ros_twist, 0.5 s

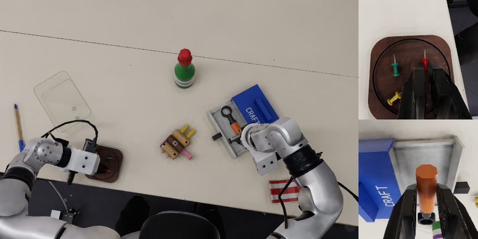R 302 -125 57, 19 13 -97, -57 82 0, 19. L 177 219 21, -7 -67 -74, -99 12 -2, 5. Camera 88 7 970, 25 3 -97, 14 -99 0

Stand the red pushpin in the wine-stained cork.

right_twist: {linear: {x: -0.002, y: 0.003, z: -0.036}, angular: {x: 0.02, y: -0.02, z: -0.01}}
right_gripper: {position: 0.000}
left_twist: {linear: {x: 0.000, y: 0.000, z: 0.000}, angular: {x: 0.00, y: 0.00, z: 0.00}}
left_gripper: {position: 0.000}
